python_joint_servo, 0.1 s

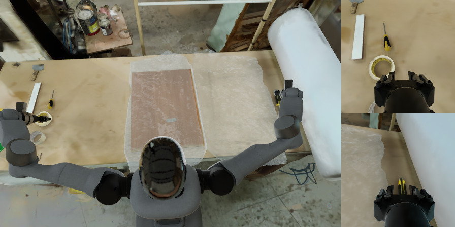R joints -130 -30 49 44 107 -22 -15, 603 -815 107, 61 -34 -72, -22 -94 26, 46. L joints 109 21 -29 -47 -88 27 48, 499 752 86, 47 -2 -88, -9 -100 -2, 39. Camera -144 -11 1209, 49 -3 -87, -6 -100 0
right.servo_j([-2.271, -0.517, 0.852, 0.773, 1.865, -0.376, -0.263])
right.gripper.move(0.046)
left.servo_j([1.904, 0.365, -0.510, -0.816, -1.529, 0.473, 0.841])
left.gripper.move(0.039)

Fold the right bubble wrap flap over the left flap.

right.gripper.move(0.045)
left.servo_j([1.893, 0.328, -0.477, -0.768, -1.575, 0.470, 0.844])
left.gripper.move(0.040)
